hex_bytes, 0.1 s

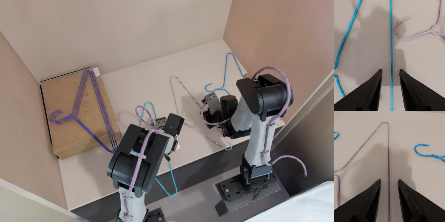R 169 931 550, -39 64 66, 86 0 52, 35. L -16 930 401, -9 91 40, 97 -1 26, 35. Camera 945, 0 86 51, 100 0 0

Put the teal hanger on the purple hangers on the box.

8008008008008008009FB8008008008008008009DA
